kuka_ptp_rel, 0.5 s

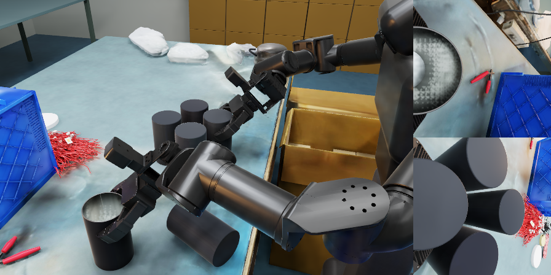R joints -63 -42 66 -114 -103 38 -56, 534 -47 96, 71 28 -65, 38 -93 1, 87. L joints -69 55 -65 -84 108 27 59, 665 401 100, 70 31 -64, 41 -91 0, 89. Camera 294 863 663, 23 -82 -53, -96 -27 -1

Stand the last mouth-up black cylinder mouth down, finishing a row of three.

R: PTP_REL {A1 -0.68, A2 -0.09, A3 -0.41, A4 -0.53, A5 -2.23, A6 0.63, A7 -1.74}
R: GRIP(94.4)
L: PTP_REL {A1 2.45, A2 1.58, A3 2.99, A4 -4.90, A5 4.92, A6 -6.54, A7 3.21}
L: GRIP(75.1)
